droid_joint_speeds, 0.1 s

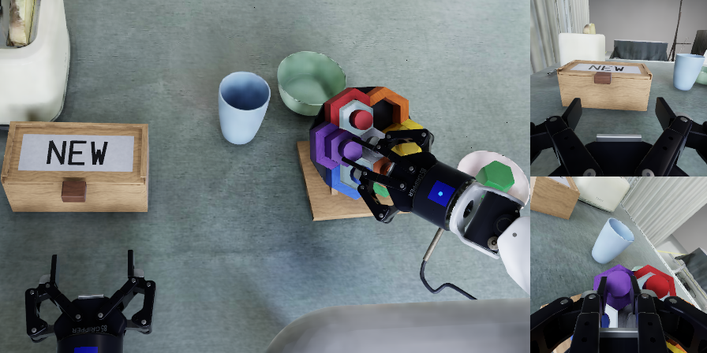R joints -18 -24 36 -85 99 -16 2, 466 -99 125, 72 61 -33, 66 -46 59, 27. L joints 18 3 -4 -82 -80 2 28, 351 255 80, 100 -1 -1, -1 -100 5, 88. Camera -24 178 845, 53 -17 -83, -11 -99 13

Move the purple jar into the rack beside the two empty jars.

[-0.04, 0.03, 0.02, 0.11, 0.03, 0.01, -0.07, 1.00, 0.00, 0.00, 0.00, 0.00, 0.00, 0.00, 0.00, 0.00]
